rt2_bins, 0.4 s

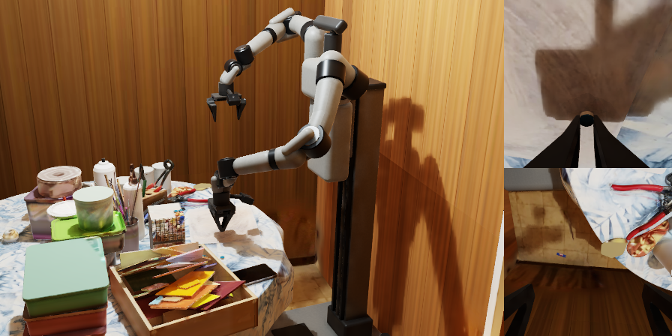R 284 -266 314, 0 0 -100, 100 1 0, 89. L 408 85 37, 0 -2 -100, -7 100 -2, 11. Camera 876 1781 889, -30 -89 -34, -95 32 0

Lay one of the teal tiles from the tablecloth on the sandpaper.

0 128 128 128 128 128 128 2 126 123 122 128 128 128 243
